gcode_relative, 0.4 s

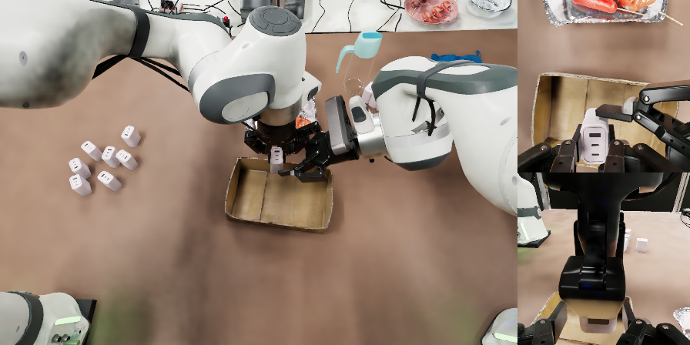R 361 -8 167, -2 90 -43, 100 3 2, 64. L 366 5 172, -1 -1 -100, 0 -100 1, 29. Camera 7 0 782, 46 7 -89, 4 -100 -5

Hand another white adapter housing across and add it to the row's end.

T1 G91 G1 X0.2 Y0.1 Z0.1 A0.1 B0.1 C-0.1 S60.1
T2 G91 G1 X0.1 Y-0.1 Z0.5 A0.0 B0.0 C0.0 S0.4
